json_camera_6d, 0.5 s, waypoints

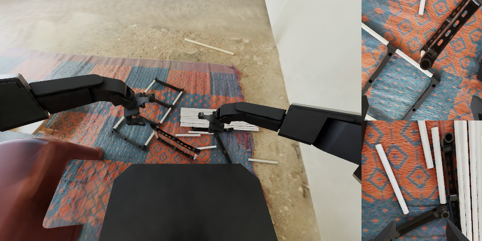R 169 42 647, -19 44 88, 23 -85 47, 47. L -177 -25 542, 25 45 86, 17 85 -49, 99. Base. Camera 771, 0 -49 -87
{"right": {"position": [0.169, 0.042, 0.647], "rotation": [-0.956, -0.288, -0.063, 0.225, -0.851, 0.474], "gripper": 0.047}, "left": {"position": [-0.177, -0.025, 0.542], "rotation": [0.953, -0.270, -0.139, 0.171, 0.854, -0.492], "gripper": 0.099}, "base": [0.000, 0.000, 0.000]}

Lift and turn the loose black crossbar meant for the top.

{"right": {"position": [0.160, 0.076, 0.649], "rotation": [-0.969, -0.144, -0.201, 0.030, -0.877, 0.480], "gripper": 0.080}, "left": {"position": [-0.177, -0.025, 0.542], "rotation": [0.953, -0.269, -0.141, 0.169, 0.854, -0.492], "gripper": 0.099}, "base": [0.000, 0.000, 0.000]}
